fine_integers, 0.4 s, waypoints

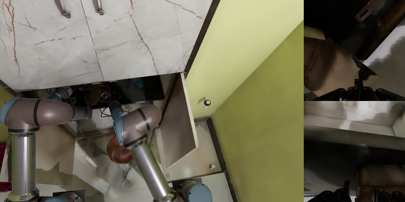R 701 106 788, 77 20 -60, -25 97 0, 39. L 783 290 886, 77 -34 -55, 60 68 42, 0. Camera 52 -32 2183, 38 -10 -92, -9 -99 7
70058,10610,78847,-2824,22021,1402,3913,78274,28979,88593,9731,19195,627,0

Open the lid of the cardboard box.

70295,10632,78449,-2814,22024,1395,3918,78283,28970,88596,9759,19166,604,41
